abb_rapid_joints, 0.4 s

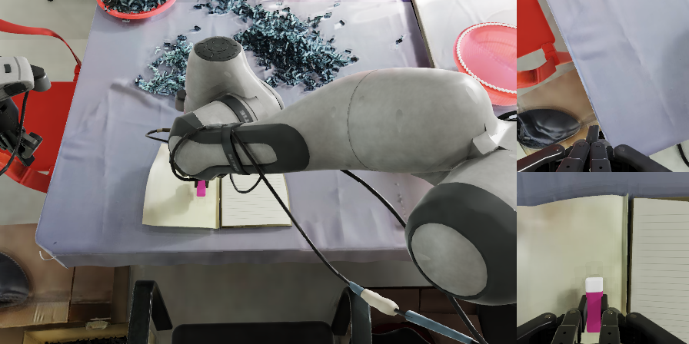R joints 30 53 12 -78 -3 134 38, 543 127 45, -3 14 -99, 6 -99 -14, 18. L joints 10 14 -7 -129 -2 141 28, 532 452 122, -1 -6 -100, -35 -94 6, 1. Camera 19 13 871, 55 0 -83, 2 -100 2
T_ROB_R: MoveAbsJ [30.4,53.0,11.7,-77.6,-2.8,133.8,37.8], vmax, fine, tool0;
T_ROB_R: g_MoveTo 18.2;
T_ROB_L: MoveAbsJ [10.2,13.9,-6.6,-128.8,-2.2,141.2,28.5], vmax, fine, tool0;
T_ROB_L: g_MoveTo 0.6;

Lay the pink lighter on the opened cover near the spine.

T_ROB_R: MoveAbsJ [30.7,55.8,11.3,-74.5,-3.6,134.0,36.9], vmax, fine, tool0;
T_ROB_R: g_MoveTo 0.1;
T_ROB_L: g_MoveTo 0.0;
